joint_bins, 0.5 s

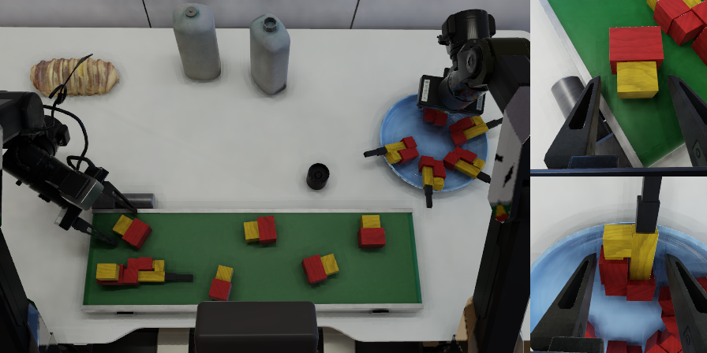R joints 1 135 -110 53 -4 12, 453 -327 33, 24 -4 -97, -17 -99 0, 54. L joints 0 124 -74 76 -45 136, 224 221 52, -39 -72 -57, -87 48 -1, 55. Camera 1 2 865, 35 -2 -94, 0 -100 2

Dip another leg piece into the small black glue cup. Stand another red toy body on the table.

128 129 125 131 129 128 0 127 128 128 128 129 127 0
